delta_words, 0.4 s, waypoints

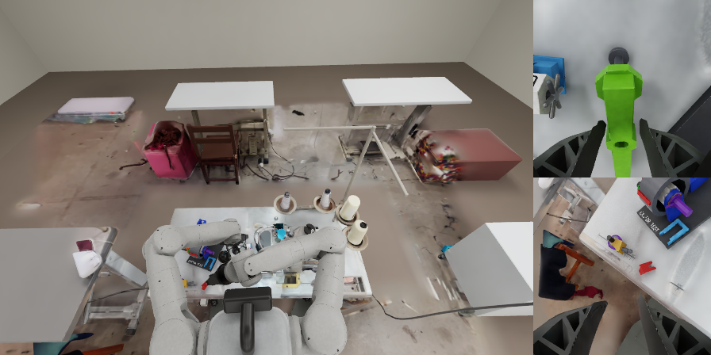R -230 940 289, -59 80 12, 71 45 54, 32. L -193 1157 529, -6 97 22, -97 0 -24, 34. Camera 1216, -2 75 66, 100 2 0

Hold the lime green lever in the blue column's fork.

R right 0 tipaway 0 open 1 L left 1 down 19 away 1 tipaway 0 close 26
